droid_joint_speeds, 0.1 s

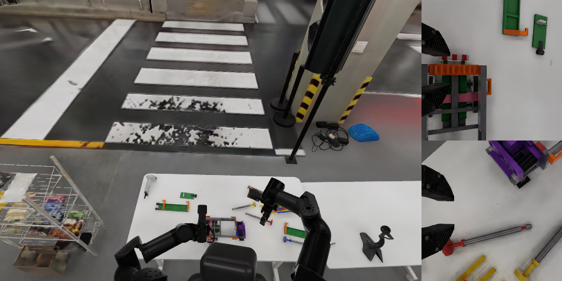R joints -90 -35 119 -72 -65 60 32, 457 -310 101, -14 -1 -99, 77 -64 -10, 34. L joints -36 37 -64 -110 105 26 77, 408 77 116, 44 -1 -90, -3 -100 0, 41. Camera -95 78 1398, 69 -4 -72, -2 -100 3

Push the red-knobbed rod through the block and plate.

[0.03, 0.10, 0.18, 0.13, 0.37, -0.42, 0.13, 0.68, 0.00, 0.00, 0.00, 0.00, 0.00, 0.00, 0.00, 0.60]
